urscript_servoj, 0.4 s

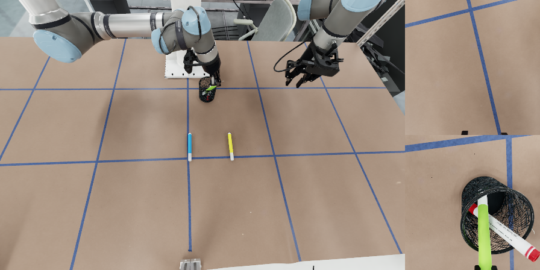R joints 17 -39 91 -78 110 182, 281 141 133, -8 36 -93, -98 13 14, 15. L joints -49 -88 -131 -87 -122 -39, 365 427 217, 0 0 -100, -24 -97 0, 41. Camera 802 9 703, -41 7 -91, 6 100 5
servoj([0.3051, -0.6781, 1.5815, -1.3633, 1.9126, 3.1783]) # right
rq_move(211) # right
servoj([-0.8485, -1.5438, -2.2796, -1.5102, -2.1244, -0.6825]) # left
rq_move(136) # left

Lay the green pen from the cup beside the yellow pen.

servoj([0.3205, -0.6182, 1.5906, -1.4315, 1.9254, 3.1706]) # right
rq_move(253) # right
rq_move(137) # left
